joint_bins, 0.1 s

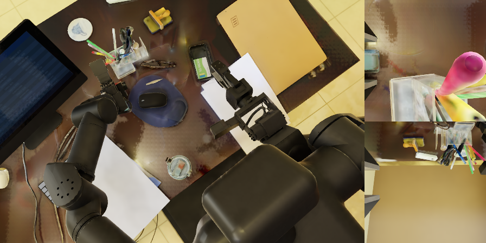R joints 21 -42 45 -150 103 59 35, 342 -184 299, 98 -2 -20, 20 1 98, 35. L joints -65 22 -89 -60 103 31 35, 577 91 17, 46 -9 -88, -18 -98 0, 52. Camera 168 66 1073, 14 -10 -98, -59 -81 0

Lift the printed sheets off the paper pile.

128 128 128 128 128 128 128 82 126 143 133 101 137 131 144 125
